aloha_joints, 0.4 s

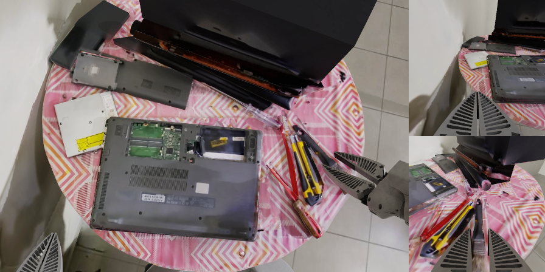R joints -47 -30 -17 -58 4 -32 48, 495 -259 21, 60 44 -67, 59 -81 0, 35. L joints 82 21 -13 -118 -8 67 -23, 385 342 85, 80 -12 -59, -15 -99 -1, 0. Base. Camera 382 107 770, 26 -10 -96, -10 -99 7
[1.432, 0.369, -0.226, -2.051, -0.133, 1.173, -0.400, 0.00, -0.822, -0.521, -0.300, -1.009, 0.069, -0.562, 0.841, 0.29, 0.000, 0.000, 0.000]

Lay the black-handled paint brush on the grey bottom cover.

[1.433, 0.387, -0.220, -2.054, -0.181, 1.176, -0.366, 0.00, -0.832, -0.537, -0.295, -1.097, 0.069, -0.640, 0.846, 0.00, 0.000, 0.000, 0.000]
